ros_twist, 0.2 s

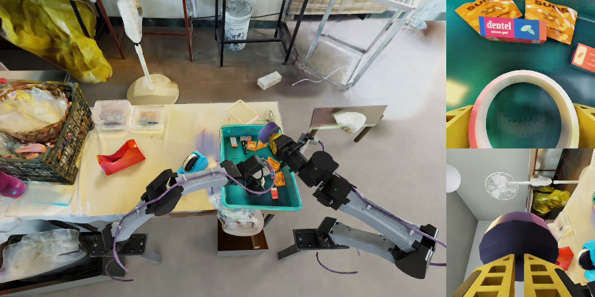R 265 -173 343, 83 55 -2, -2 -2 -100, 5. L 246 -152 30, 22 -49 -84, -92 -40 -1, 88. Camera -144 17 987, 50 -3 -87, -3 -100 2

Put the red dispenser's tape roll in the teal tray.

right_twist: {linear: {x: 0.002, y: -0.004, z: -0.002}, angular: {x: -0.01, y: 0.00, z: -0.02}}
right_gripper: {position: 0.000}
left_twist: {linear: {x: 0.011, y: -0.002, z: 0.009}, angular: {x: -0.03, y: -0.03, z: 0.02}}
left_gripper: {position: 0.078}
